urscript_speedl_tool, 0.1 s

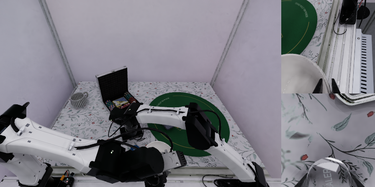R -52 642 391, -7 98 18, 93 0 36, 56. L 91 504 179, 72 66 22, 19 11 -97, 13. Camera 656, 0 64 77, 100 0 0

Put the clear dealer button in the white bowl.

speedl(in_tool([0.011, -0.007, -0.153, 0.17, -0.03, -0.05]), a=5) # right
rq_move(133) # right
speedl(in_tool([0.000, 0.000, 0.000, 0.00, 0.00, 0.00]), a=5) # left
rq_move(255) # left
